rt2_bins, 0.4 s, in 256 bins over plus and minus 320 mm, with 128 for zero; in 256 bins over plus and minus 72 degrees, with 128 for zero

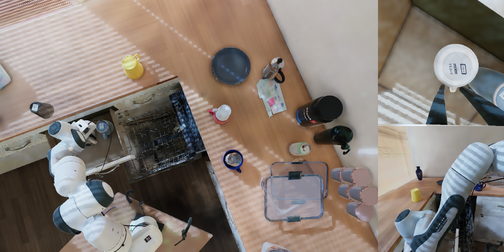R 320 511 -142, -5 -16 -99, 96 -28 -1, 37. Camera 450 -66 1333, 12 5 -99, 38 -92 0

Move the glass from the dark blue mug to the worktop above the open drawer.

0 128 128 150 128 128 128 123
